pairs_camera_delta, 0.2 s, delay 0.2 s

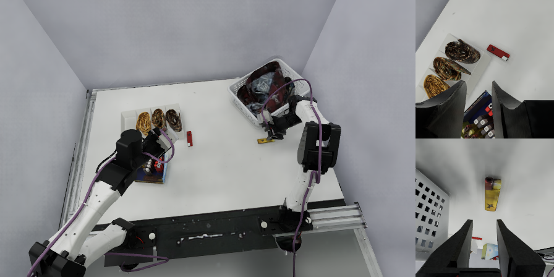R 269 -20 1062, -64 35 68, 15 93 -34, 36. L -152 2 852, 55 -47 69, 64 77 1, 31. Camera 987, -2 -48 -87

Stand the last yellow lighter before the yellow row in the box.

R: position x=+3 y=+9 z=+8 rotation rx=-0.8 ry=+0.4 rz=-0.2 | L: position x=-2 y=+0 z=-1 rotation rx=+0.1 ry=+0.0 rz=-0.3 grip=-1
